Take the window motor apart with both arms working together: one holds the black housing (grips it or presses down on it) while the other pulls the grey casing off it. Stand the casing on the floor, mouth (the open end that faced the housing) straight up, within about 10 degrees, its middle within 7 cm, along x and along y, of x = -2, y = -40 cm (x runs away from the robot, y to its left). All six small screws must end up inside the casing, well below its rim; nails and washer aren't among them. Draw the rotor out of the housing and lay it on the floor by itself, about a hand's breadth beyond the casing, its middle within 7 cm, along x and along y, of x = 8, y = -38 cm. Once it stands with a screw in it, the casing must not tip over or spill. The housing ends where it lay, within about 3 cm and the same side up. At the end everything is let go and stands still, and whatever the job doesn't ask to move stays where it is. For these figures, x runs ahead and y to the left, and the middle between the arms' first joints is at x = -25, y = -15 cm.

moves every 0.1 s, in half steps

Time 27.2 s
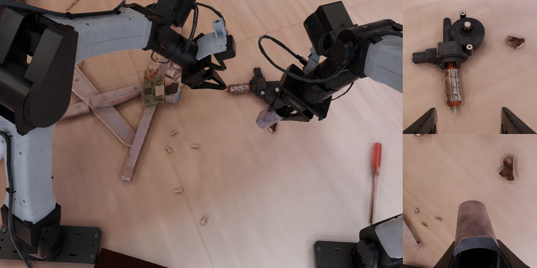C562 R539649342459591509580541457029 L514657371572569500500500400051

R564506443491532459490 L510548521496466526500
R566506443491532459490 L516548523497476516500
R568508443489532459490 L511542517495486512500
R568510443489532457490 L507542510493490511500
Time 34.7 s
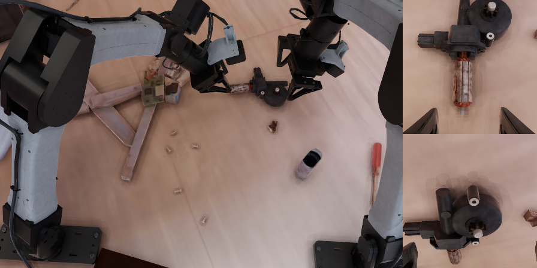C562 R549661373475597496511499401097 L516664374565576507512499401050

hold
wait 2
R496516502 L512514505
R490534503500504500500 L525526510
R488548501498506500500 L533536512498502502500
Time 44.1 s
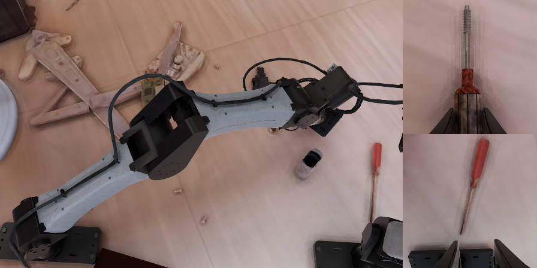C562 R595639318499600500600501495029 L573674359547576545571498429022

L485510513502496504490
L485508513502496504490
L485506513502496504490
L485508513502496504490
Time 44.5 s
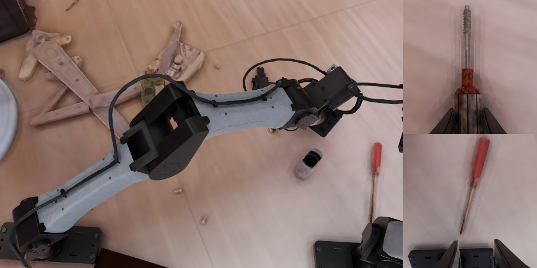C562 R595640318498600500600502495029 L573675359547576545571499429022

L485506513502496504490
L485506511502496504490
L486506507
L486506505
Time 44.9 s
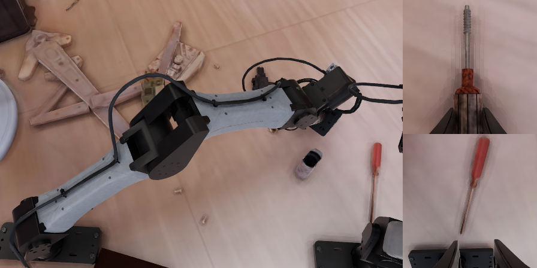C562 R595640318498600500600502495029 L573675360547575547572499430022

L488506503
L488506503
L490506501
L492506501
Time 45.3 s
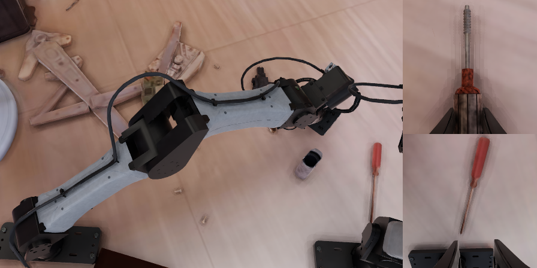C562 R595640318498600499600502495029 L572675361546575548572500431022

L494506498
L496506498
L498506498
L498506498
L500504498
L500504498
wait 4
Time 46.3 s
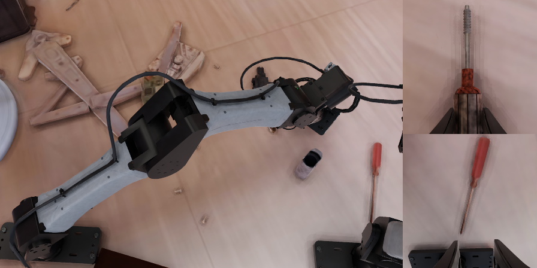C562 R595640318498600499600502495029 L571675361546575548572500431022

L500502500500500500528
L500502500500500500528
L502500500500500500521
L512494495
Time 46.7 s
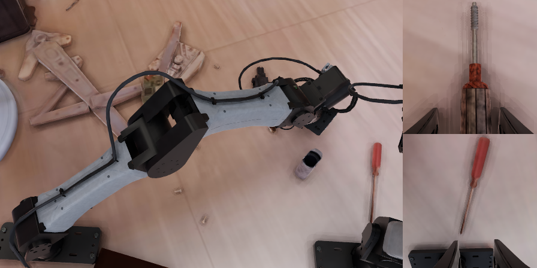C562 R595640318498600499600502495029 L570676361543577548573501432048

L512494495
L512494495
L505466488
L497440482
L482416479
L472394476
L463380481501498492507
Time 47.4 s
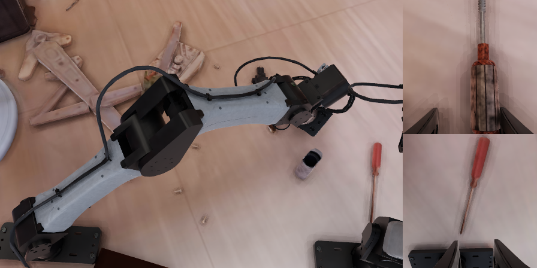C562 R595640318498600499600502495029 L564674359539580546573504431050

L455374485503496488507
L445382490503492488509
L437398492503490488506
L432410499501488488508
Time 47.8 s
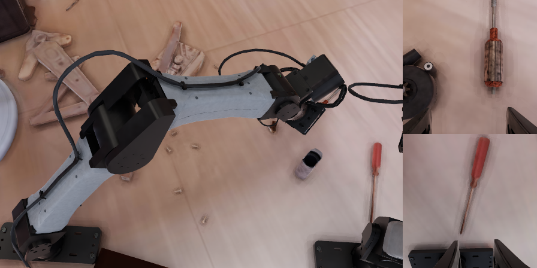C562 R595640318498600499600502495029 L554664355537581545574503433062

L426414505503488488506
R472506506500488500500 L426412507503488486508
R447510510500478500500 L428410505503488486506
R425514511500472500500 L430410503503488486508
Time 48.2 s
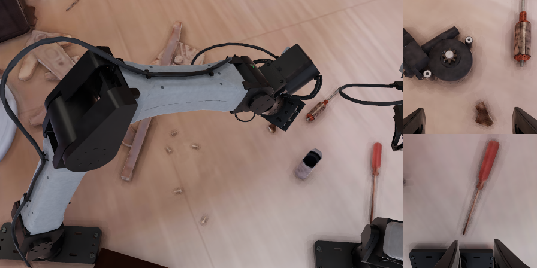C562 R590640319499600499600501503029 L541658355534582546577503437072

R420520510498472500500 L430414501503488488506
R420524510498472500500 L428420499503488490509
R420528508498472500500 L424424497501488490506
R420530506496472500500 L422428498501488490508
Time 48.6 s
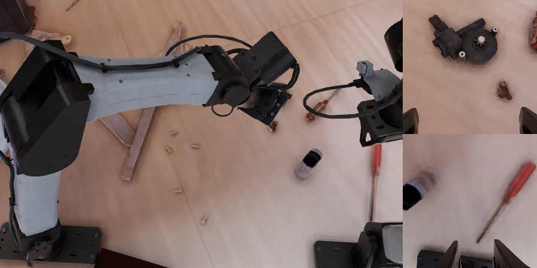C562 R577641323499600501598501522029 L528651355532582547581502441083

R420532504494474500500 L420430498501488490506
R422530506494474500500 L419432496501490492509
R422530506496472498500 L421434494499490492506
R420526508498472500500 L421438494499490492507
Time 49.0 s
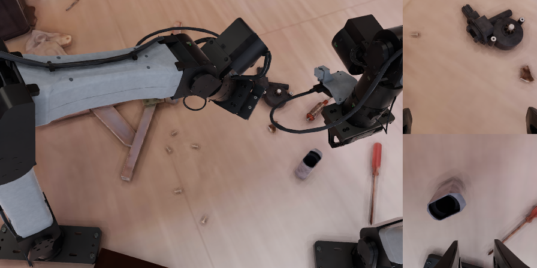C562 R564645324499600499592501539029 L514645355528583548584503446094

R421522512498470500500 L421440494501492490505
R419518516500470500500 L421444494501492490500
R417514520502470502500 L421448492499492492500
R417514518502470502500 L421450492499494492500
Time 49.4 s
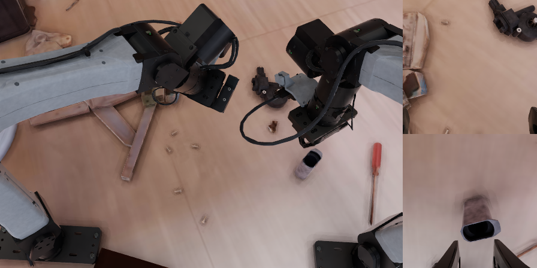C562 R551648327500600497584501554029 L501639354525584549588501452097

R417514516502470502500 L421454492502494494500
R417516516502468502500 L419456492502496494500
R417514516502466502500 L421458492502496494500
R415516516502464502500 L421460492502496494500
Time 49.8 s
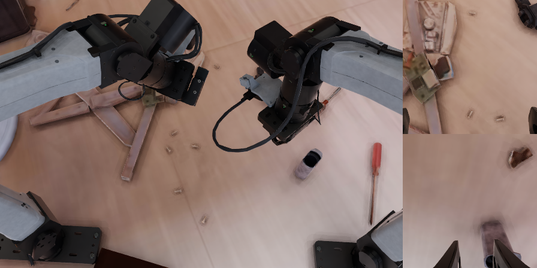C562 R538650330501600498575501567029 L487635354522584549590501457097

R415516516502462502500 L421462490502498496500
R415520514500462500500 L421464490500498496500
R417522514500462500500 L423464489502498496500
R417524514500460502500 L425464489502498496500
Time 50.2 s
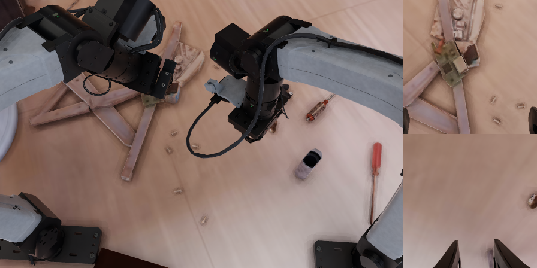C562 R525653333501600497562501579029 L472631354518585549593501463097

R417526514502460502500 L425466487502500496500
R417526514502460502500 L425466489502500496500
R417530512500460502500 L427468487502500496500
R417532512500460502500 L427468487502500496500
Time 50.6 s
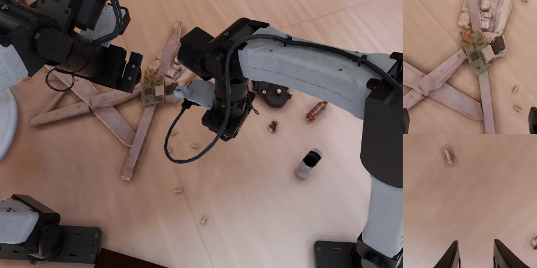C562 R512657336501600498547501588029 L457628354515587547595501468097

R417534510500458502500 L429466489504502496500
R420536508500458500500 L431464491504502496500
R422540506500458500500 L433462491506504496500
R448548500500470500500 L433456495508504495500
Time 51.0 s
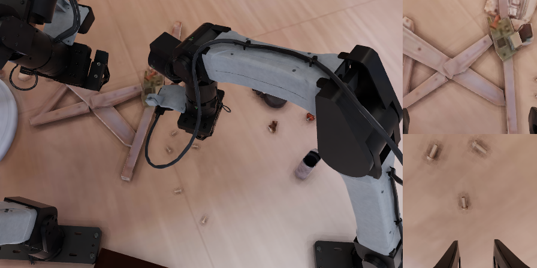C562 R500662339501600498530501595029 L443627352511589544597501474097

R470556494500480500500 L436448497510504495500
R485540493500488500500 L442444500512504495500
R499532486496490496500 L452446499514506495500
R505528482496492494500 L464450501514508497500
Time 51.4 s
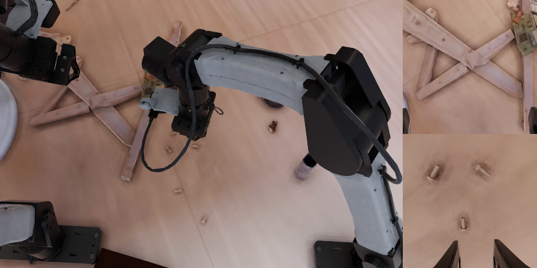C562 R496665340498600500526500596029 L430624352510590543598500478097

R503528482496492494500 L484458501514510497500
R503526482496494494500 L488460503514508497500
R503526484496494494500 L488464501512506497500
R503522486496494494500 L484464503512504497500
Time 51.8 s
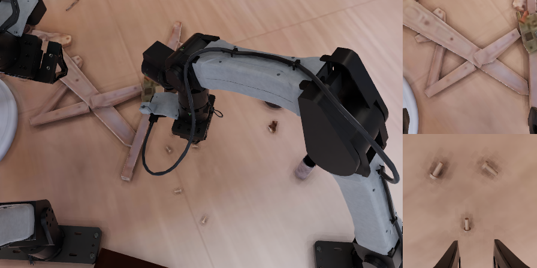C562 R497667339500600499525501597029 L426622351510590543598500478097

R501514490 L488466503510506497500
R500506496 L490468503510506497500
L492470505510506497500
L492470505510504497500
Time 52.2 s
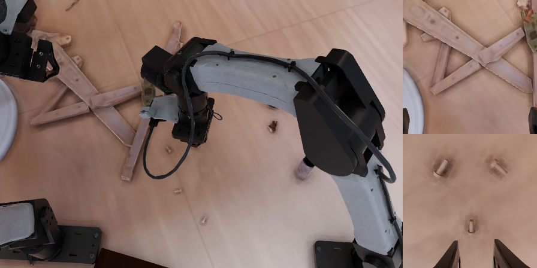C562 R497669338501600498523502597029 L423621351510590543598500478097

L492470505510504497500
L498472504510504497500
L502472504512504499500
L506472504512504497500
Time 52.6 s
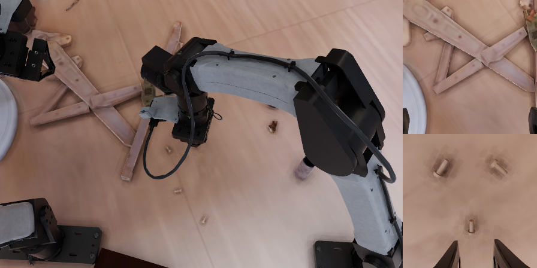C562 R497669338501600498523502597029 L422621351510590543598500478097

L506474504510504497500
L506474504510504497500
L506474504510504499500
L504478504510502499500
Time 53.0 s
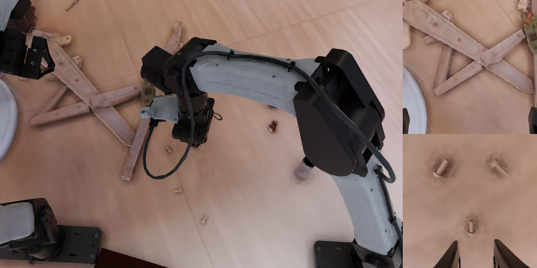C562 R497669338501600498523502597029 L422619352511589544597500477097

L504484502508502499500
L504486500506502500500
L502490502
L500496502
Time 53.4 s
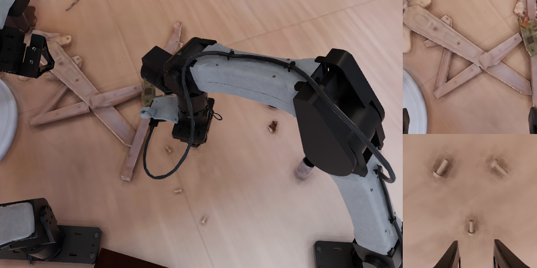C562 R497669338501600498523502597029 L422618352511588546597500476097

hold
hold
R500510498
R500520496
R502526494
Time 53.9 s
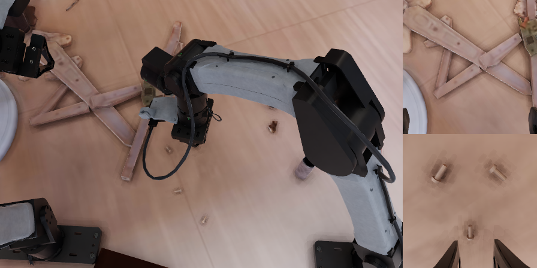C562 R496670338500600499523501597029 L422618352511588546597500476097

R503526490
R503522492
R504520494
R504520496
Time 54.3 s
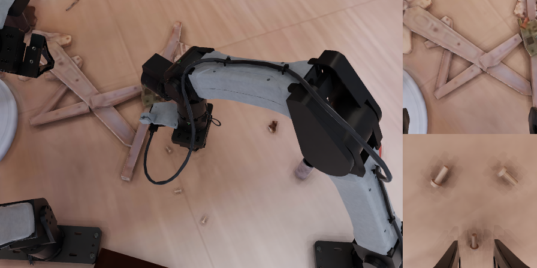C562 R496673338500600499522501597029 L422617352511588547597500476097

R504522496
R506518496
R506512496
R504506496
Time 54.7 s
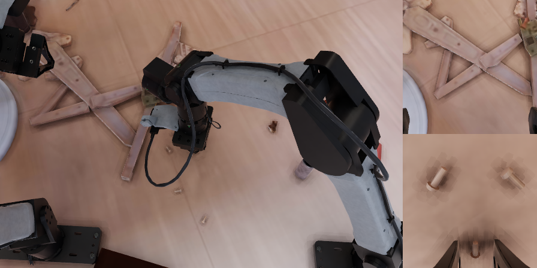C562 R496675338501600498522502597029 L422617352511588547597500476097

R504504498
R504504498
R502504498
hold
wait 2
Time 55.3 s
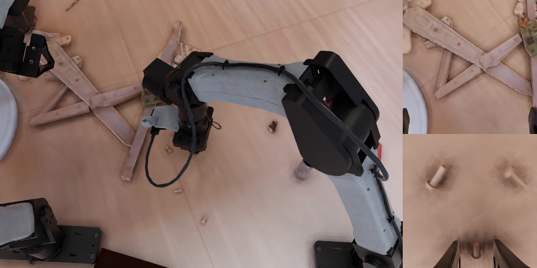C562 R497676337501600498523502597029 L422617352511588547597500476097

R502502500500502500472
R500502500500500500472
R500500500500500500492
R502500500500500500495
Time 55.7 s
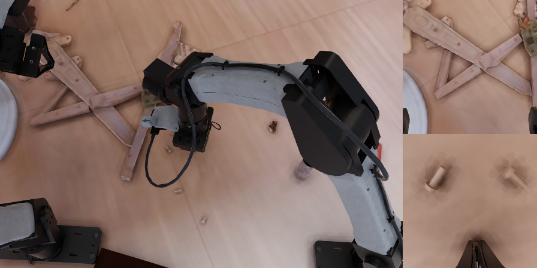C562 R497676337501600498523502597006 L422617352511588547597500476097

R500500500500500500495
R502500500500500500495
R502472500
R502444498
R516426497502504502495
R516410505507508510495
R536410503509514511495
